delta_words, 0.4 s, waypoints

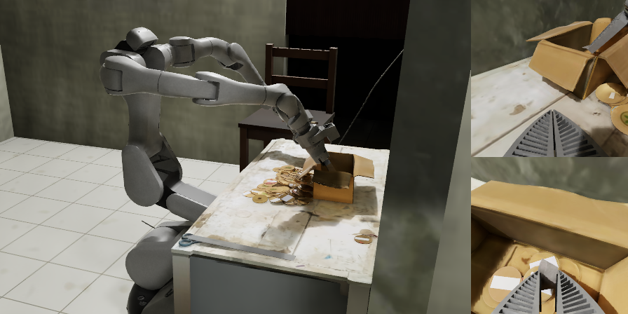R 378 742 1793, 56 83 6, 12 0 -99, 21. L 363 757 2073, 46 47 -75, -86 0 -52, 0. Camera 796, 0 34 94, 100 0 0

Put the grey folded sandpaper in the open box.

R down 1 open 12 L right 0 tipaway 1
